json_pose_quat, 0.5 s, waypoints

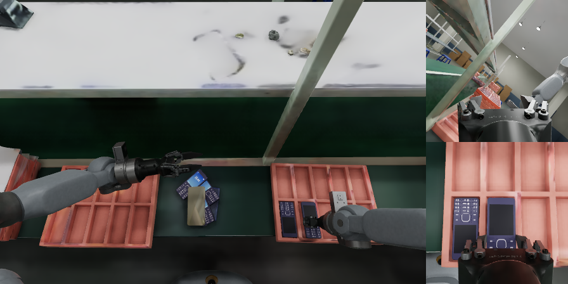R 328 -366 60, 19 0 -98, -4 -100 0, 54. L 461 38 329, 11 -99 12, -77 -1 64, 75. Camera 155 3 1024, 47 -1 -88, -1 -100 1
{"right": {"position": [0.328, -0.366, 0.060], "rotation": [0.000, 0.995, -0.019, 0.095], "gripper": 0.054}, "left": {"position": [0.461, 0.038, 0.329], "rotation": [0.660, 0.617, -0.245, 0.352], "gripper": 0.075}}

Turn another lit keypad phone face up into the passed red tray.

{"right": {"position": [0.334, -0.365, 0.047], "rotation": [0.000, 0.995, -0.019, 0.098], "gripper": 0.013}, "left": {"gripper": 0.076}}
